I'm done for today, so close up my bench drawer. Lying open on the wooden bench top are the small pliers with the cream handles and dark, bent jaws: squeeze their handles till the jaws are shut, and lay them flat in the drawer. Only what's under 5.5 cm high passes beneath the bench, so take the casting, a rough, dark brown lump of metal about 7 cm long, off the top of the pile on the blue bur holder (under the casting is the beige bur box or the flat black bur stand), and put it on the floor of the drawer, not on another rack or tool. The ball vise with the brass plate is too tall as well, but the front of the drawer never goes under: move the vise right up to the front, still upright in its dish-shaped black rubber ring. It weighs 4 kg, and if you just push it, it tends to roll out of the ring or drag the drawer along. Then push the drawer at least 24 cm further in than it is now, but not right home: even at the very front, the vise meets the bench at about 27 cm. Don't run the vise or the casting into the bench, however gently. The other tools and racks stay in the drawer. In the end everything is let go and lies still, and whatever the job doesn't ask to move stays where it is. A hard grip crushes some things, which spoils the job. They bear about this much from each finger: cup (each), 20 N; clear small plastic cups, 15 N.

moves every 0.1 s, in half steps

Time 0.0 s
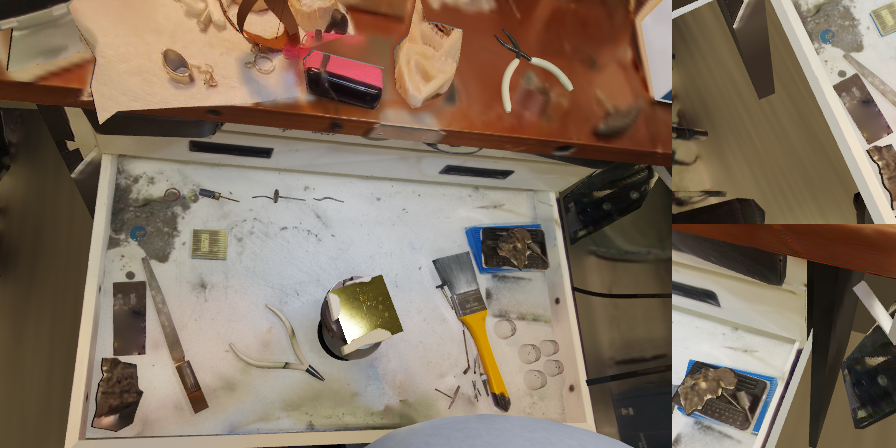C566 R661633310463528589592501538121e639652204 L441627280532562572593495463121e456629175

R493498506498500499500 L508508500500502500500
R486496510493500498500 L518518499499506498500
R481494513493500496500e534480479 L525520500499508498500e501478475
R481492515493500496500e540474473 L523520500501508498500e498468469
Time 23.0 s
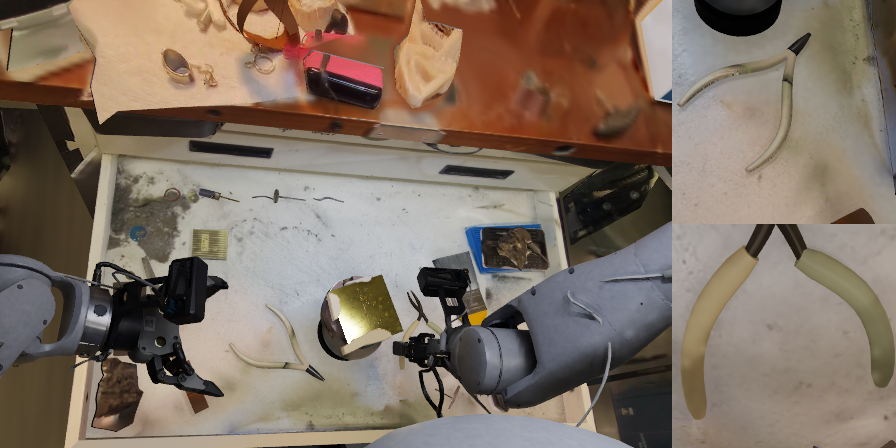C566 R588713276500599517600500504103e621579289 L510679274591540494503479402121e424608222

hold
R505470503
R509440510
R523420533500500500485
R538414548502500499485
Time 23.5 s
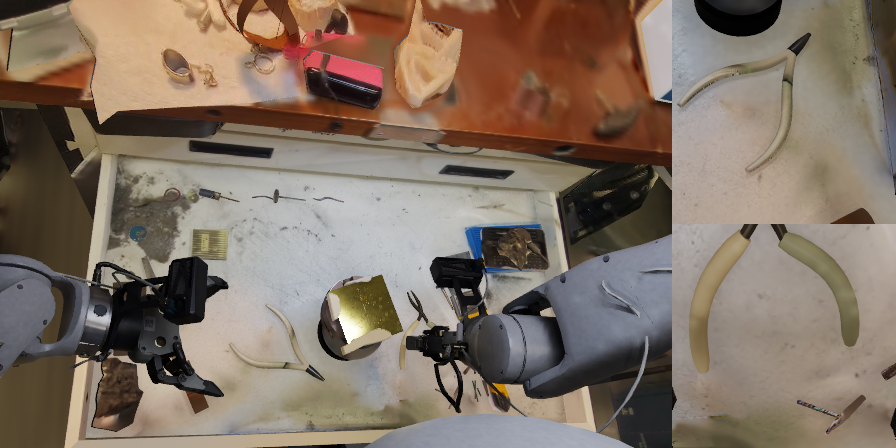C566 R591702279500599515600500504094e624569287 L510679274591540494503479402121e424608222

R547424558508508498491
R546438556510514497500
R545456552513522494500
R543466551517530493500
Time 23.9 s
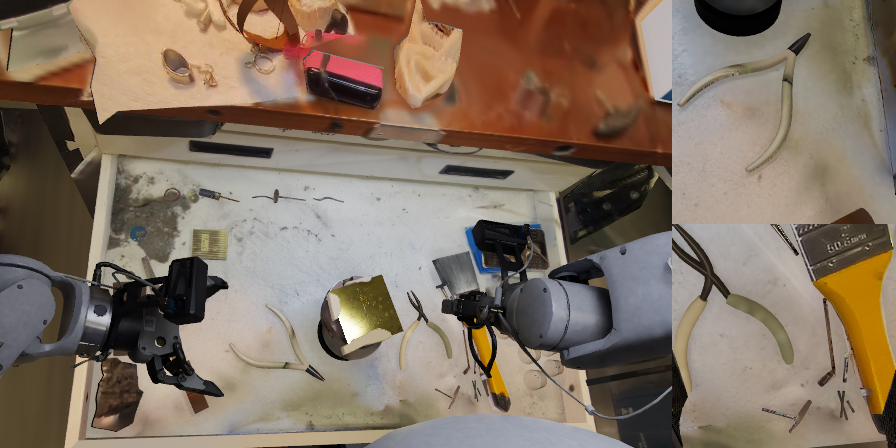C566 R600691290505597522600497492089e631557281 L510679274591540494503479402121e424608222

R538478542517532493500
R535486538519530493500
R531492537519530493500e521520503
R527498532517532493500e520524505
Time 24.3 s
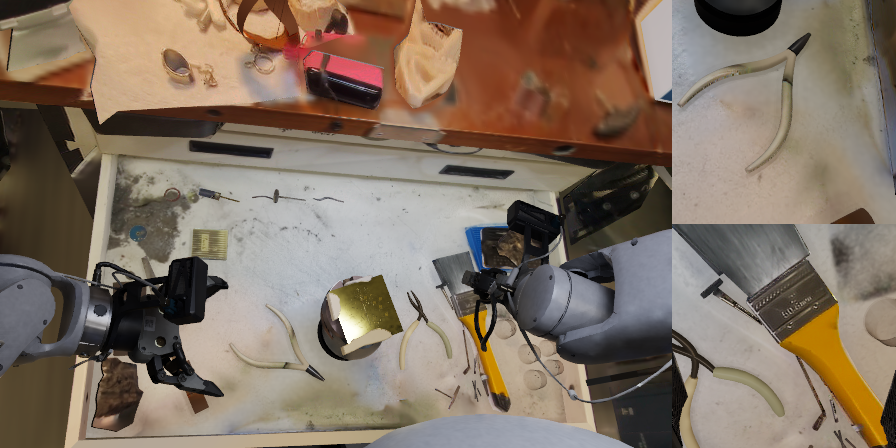C566 R607689298517593533595494469089e634558281 L510679274591540494503479402121e424608222

R527500530515532496500
R527502530517530495500
R527500530517530493500
R523502525513526494500
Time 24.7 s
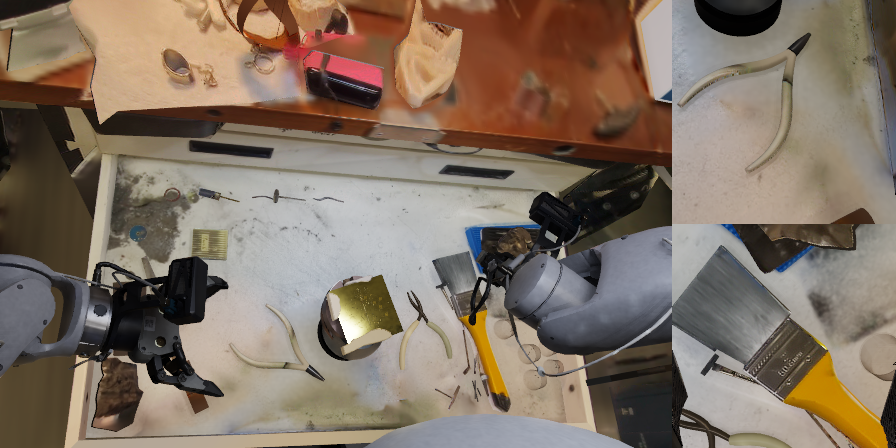C566 R613689305529588538585495448089e635563282 L510679274591540494503479402121e424608222

R513502519510518497500
R512502515509514495500
R512500513509514495500
R509500512506512498500
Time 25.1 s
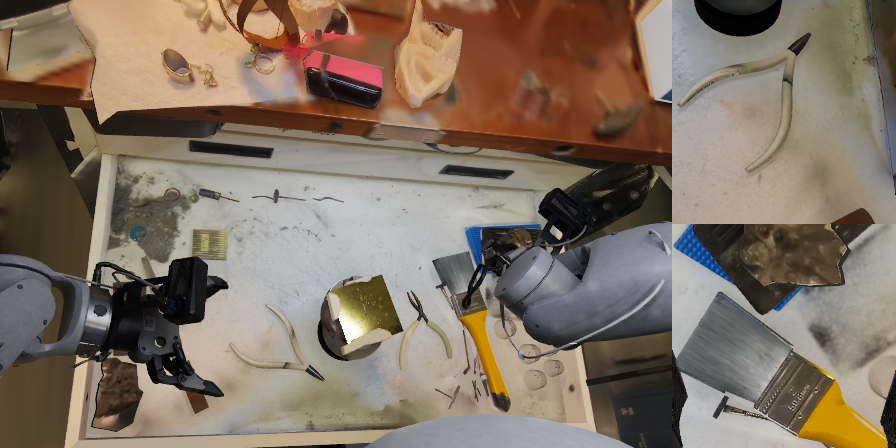C566 R615689308535585540579497438089e634565284 L510679274591540494503479402121e424608222

R507500511506510498500
R507500511506508498500
R506502509504508499500
R509500510505510497500
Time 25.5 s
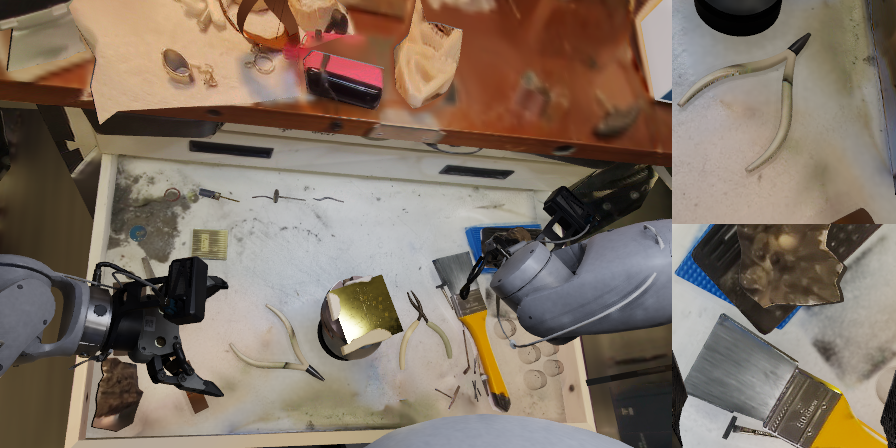C566 R617689310539583541574498433089e634567284 L510679274591540494503479402121e424608222

R506498509505508497500
R501500504
hold
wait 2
R511520511497502503500
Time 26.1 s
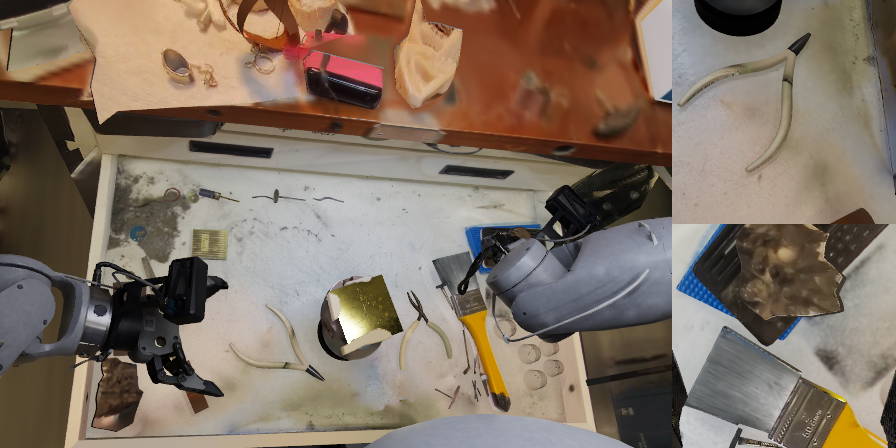C566 R617690312540582541573499431089e633568285 L510679274591540494503479402121e424608222

R522540521495502505500
R528542519495502503500
R525538514495502503500
R518530512
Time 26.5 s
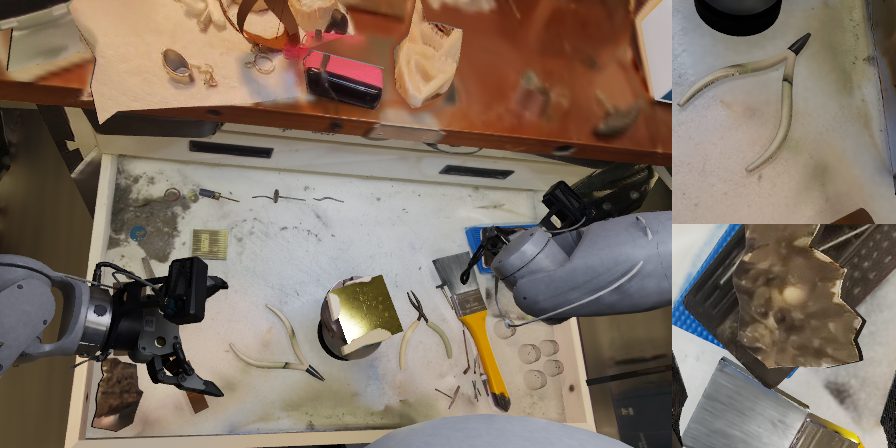C566 R621697316538584538572499431089e635572285 L510679274591540494503479402121e424608222

R517526508
R512526505
R510526506
R507516502500500500466
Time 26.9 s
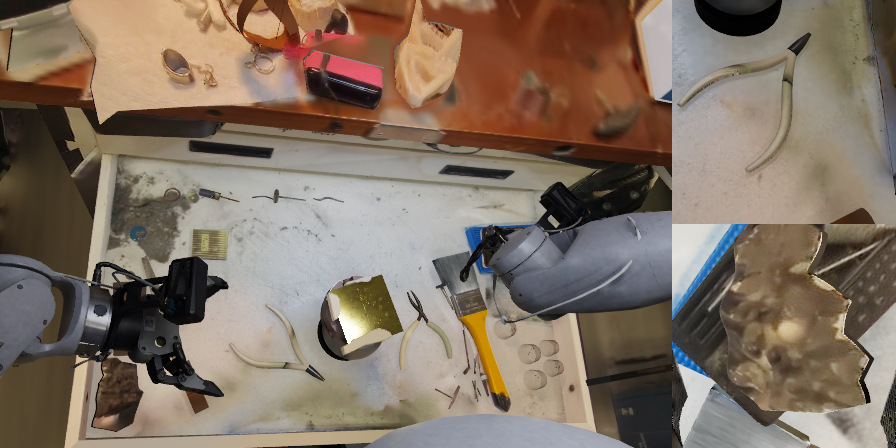C566 R623701317538585538572499430083e635575286 L510679274591540494503479402121e424608222

R504506499500500500466
R501502498500500500460
R501500498500500500465e486494504
R501500498500500500472e485492504
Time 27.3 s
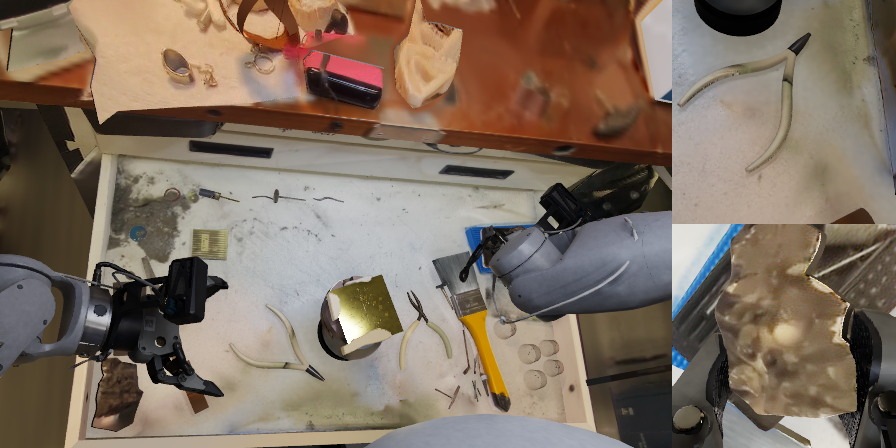C566 R623702317538584538572500430048e634575286 L510679274591540494503479402121e424608222

R501500498498500499473
R501488498498500499473
R500478500500500500473
R500468500
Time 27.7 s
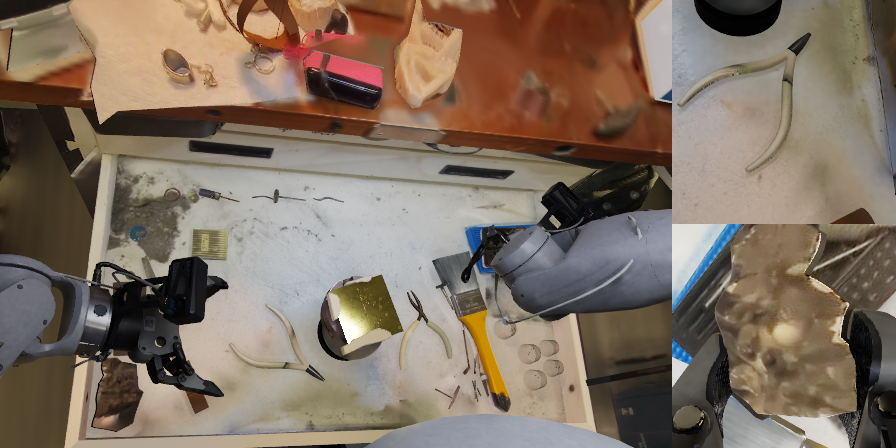C566 R623700317538585537572499431048e634573286 L510679274591540494503479402121e424608222

R503462495
R503474497
R502488501
R502496501
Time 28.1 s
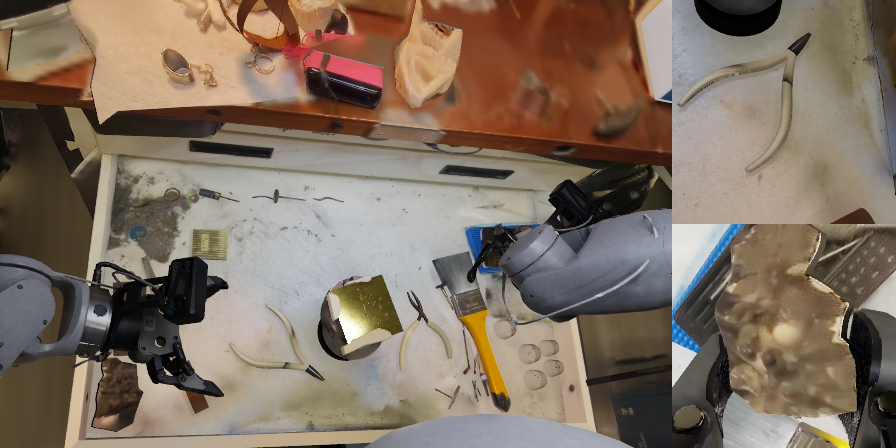C566 R623696316537585538572499431048e635570285 L510679274591540494503479402121e424608222

R502496501
R503496503
R503498503
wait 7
R494500500500490500490
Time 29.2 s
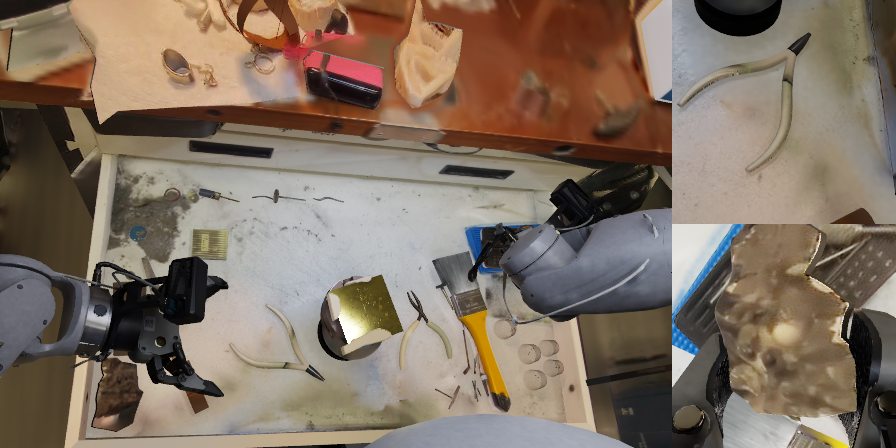C566 R623696316537584538573499431048e635569285 L510679274591540494503479402121e424608222

R485500500500478500490
R481500497498468501490
R478500496498464501490
R478498496499462498490
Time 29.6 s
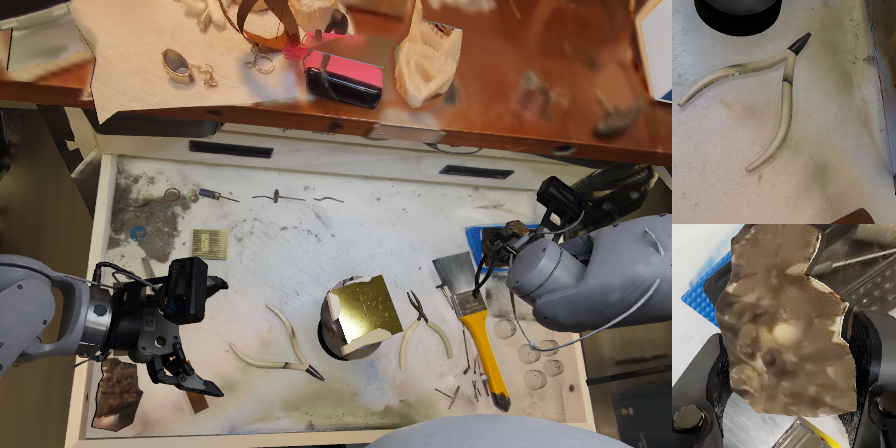C566 R619695316527585546587499450048e633567284 L510679274591540494503479402121e424608222

R476500496499462498490
R476500496500462500490
R478500496500462500490
R478500496498460499490
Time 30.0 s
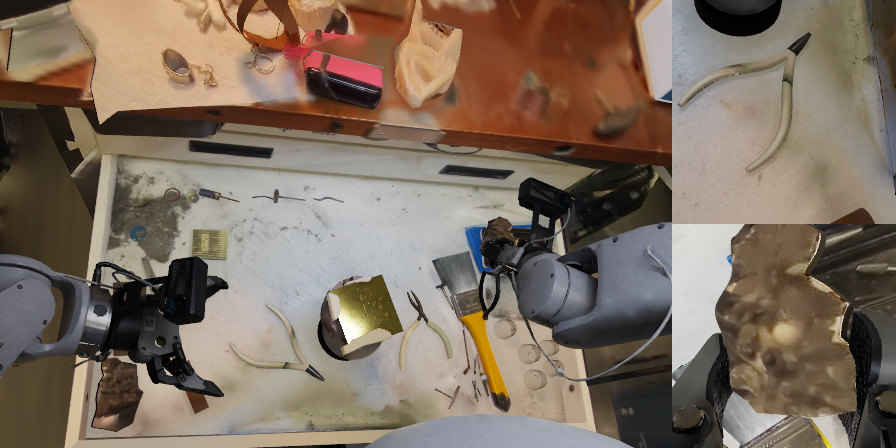C566 R614695316513584552597499477048e631565284 L510679274591540494503479402121e424608222

R478500496498462499490
R479500497499462498490e499494498
R478502496500462500490e499496498
R478502496500462500490
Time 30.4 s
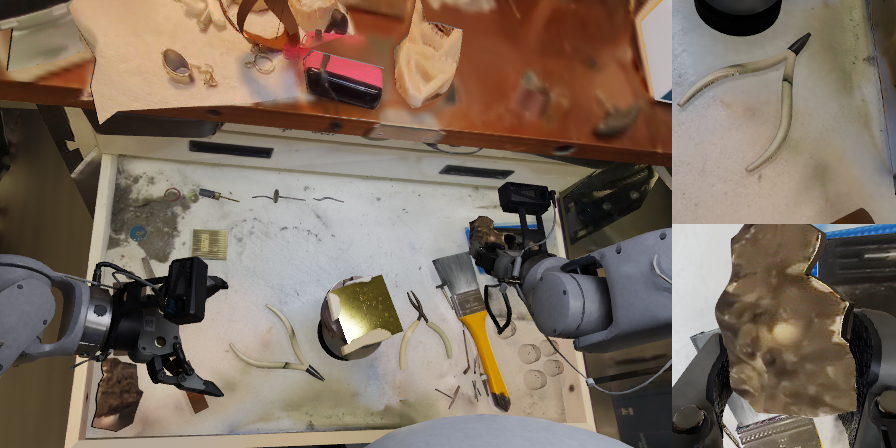C566 R609696316498584554600499505048e630564284 L510679274591540494503479402121e424608222

R479502497499462498490
R477502498499462498490
R477502500500462500490
R477504500500462500490e492500502
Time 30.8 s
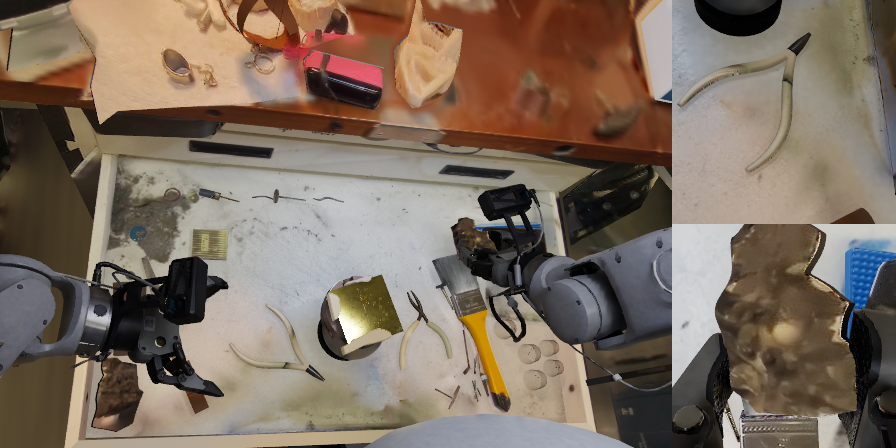C566 R604696315483585550594499533048e626563285 L510679274591540494503479402121e424608222

R478504502501462498490e492502502
R476506502502462499490
R475508500500462500490
R475512500499462498490
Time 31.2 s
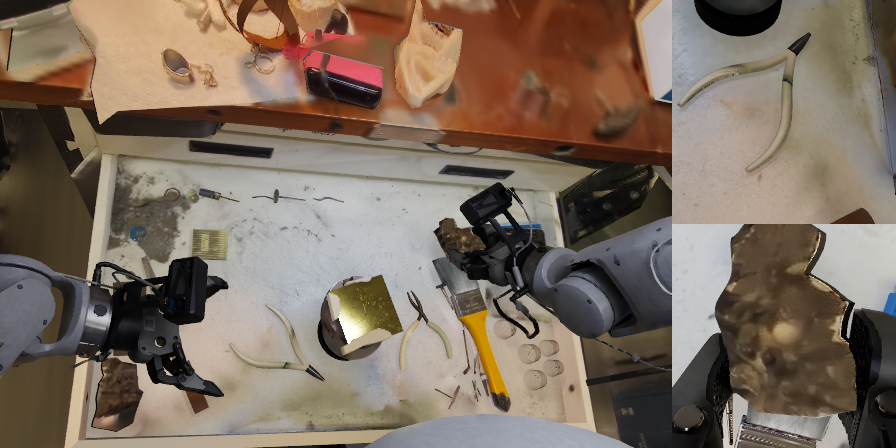C566 R599697315469584544581499559048e623563286 L510679274591540494503479402121e424608222

R473512501499462498490
R469516502499460498490
R469518502499462498490e491520506
R468522503500462500490e494526508
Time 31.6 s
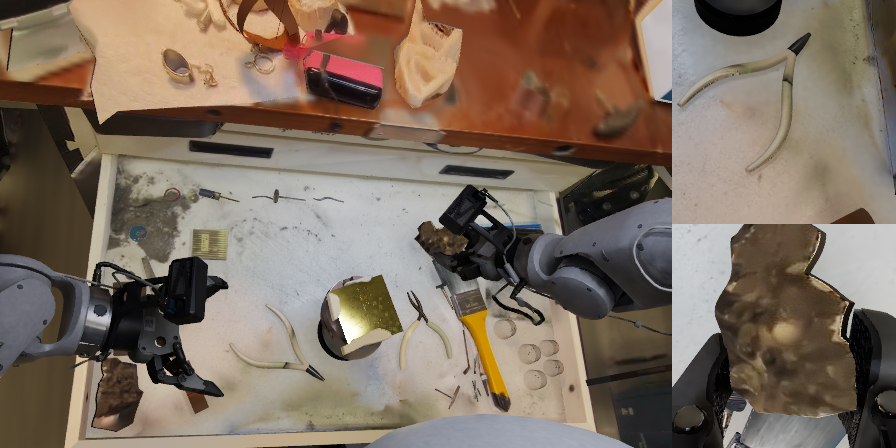C566 R593700316459585533561498579048e619566287 L510679274591540494503479402121e424608222

R462524506501462502490
R462528506500462500490
R466526505500466500490
R480518503500478500490
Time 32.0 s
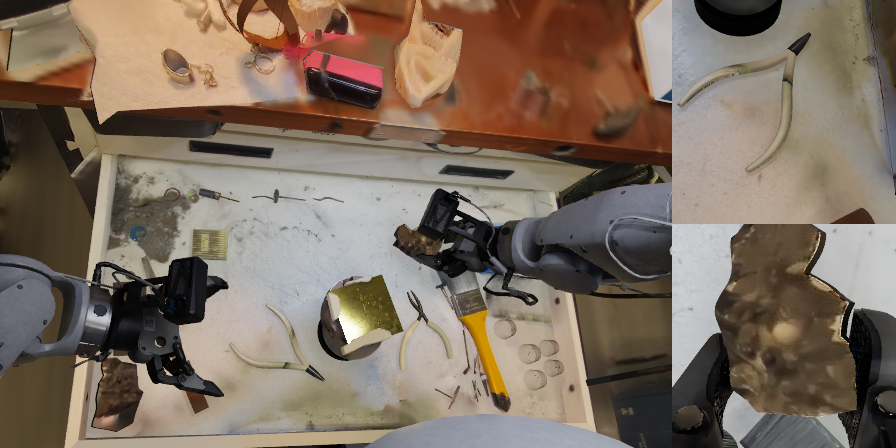C566 R586704317451585522540499592048e615571289 L510679274591540494503479402121e424608222

R486518502500486500490
R486520502500488500490
R485522500500488500490e503524503
R491512498500494500490e509514502
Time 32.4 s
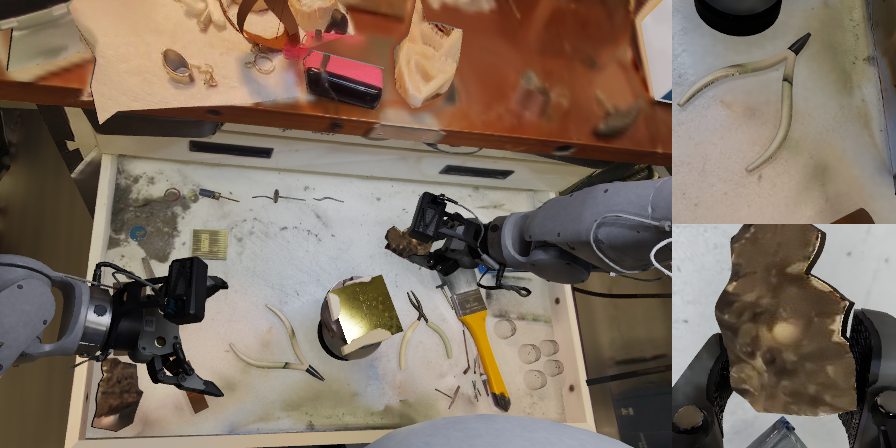C566 R584707318450585518531498595048e614575289 L510679274591540494503479402121e424608222

R496510499
R498512501
R500516500
R500516500
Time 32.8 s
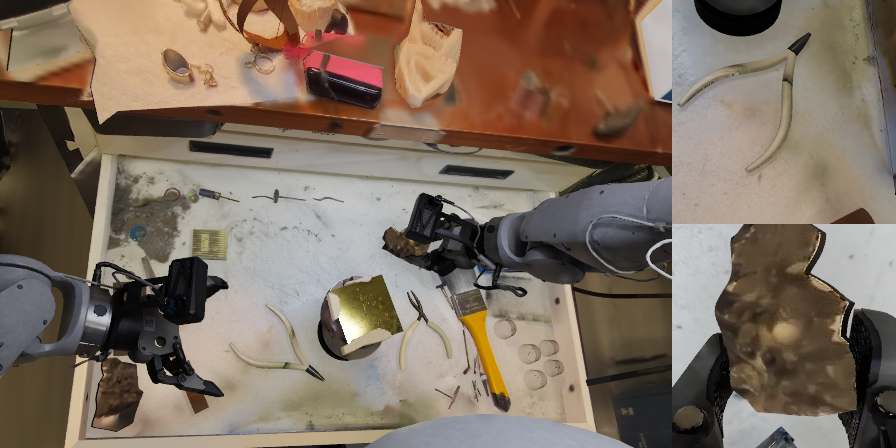C566 R584709318450585518531498595048e614577290 L510679274591540494503479402121e424608222

R500516500
R499512498498498501527
R499506496498498501527
R499504498500500500522
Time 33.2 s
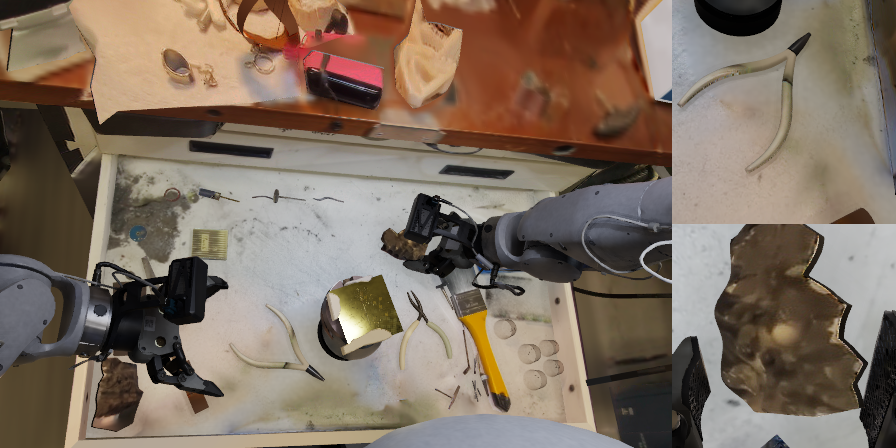C566 R584711319450585518531498595071e614579290 L510679274591540494503479402121e424608222

R499504496500500500505
R499504496
R499504496
hold
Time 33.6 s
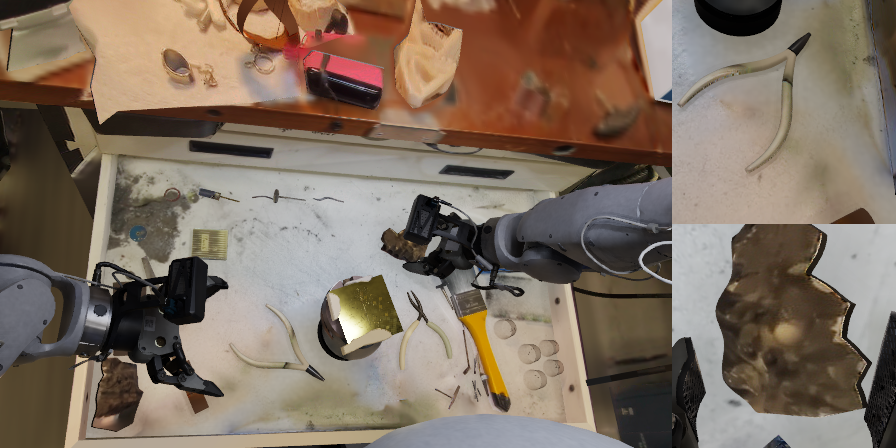C566 R584711319450585517531499595073e614579290 L510679274591540494503479402121e424608222

hold
hold
hold
R501468498501502502511
R501436496499504504511
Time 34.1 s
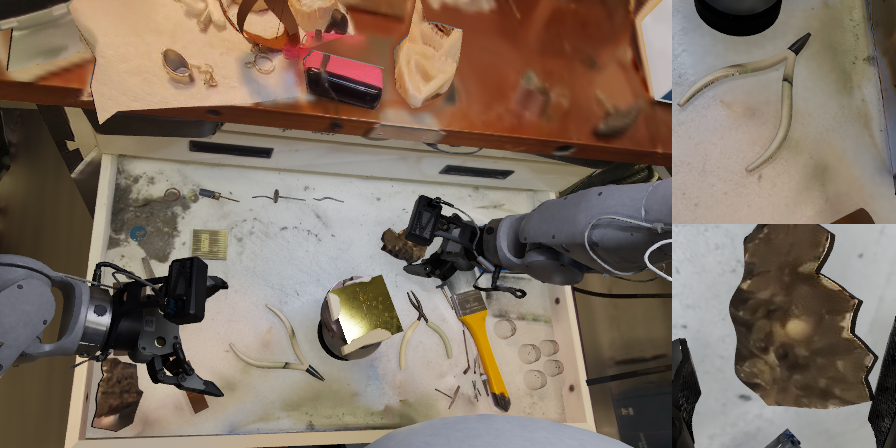C566 R584708317449584517531499595080e616576289 L510679274591540494503479402121e424608222

R512416484501506510540
R525416470502508514538e558430478
R539432459500512515525e572444474
R539440459499514519507
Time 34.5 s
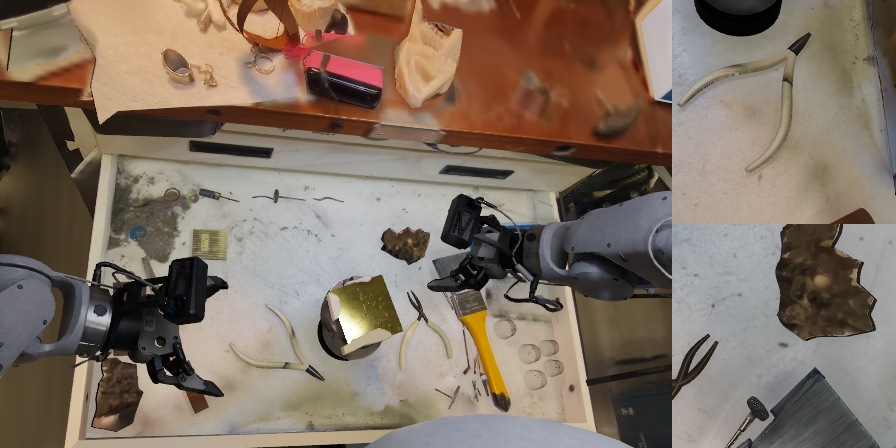C566 R588693311442579520536502593120e625564285 L510679274591540494503479402121e424608222

R541448452498512517500
R545452451498512517500
R543452451498512517500
R545452453498514515500
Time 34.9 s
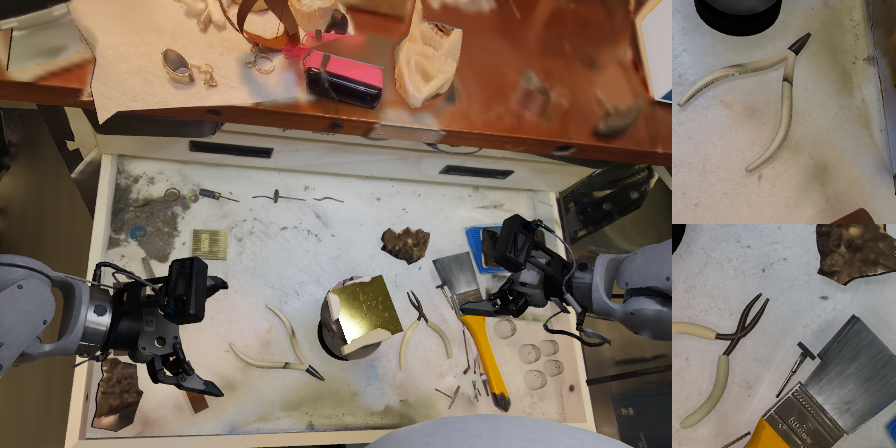C566 R596683301434571524542508590120e636558280 L510679274591540494503479402121e424608222

R543452453498512517500e569474457
R543452451498512517500e572476452
R541450454498514517500
R539450454500514516500
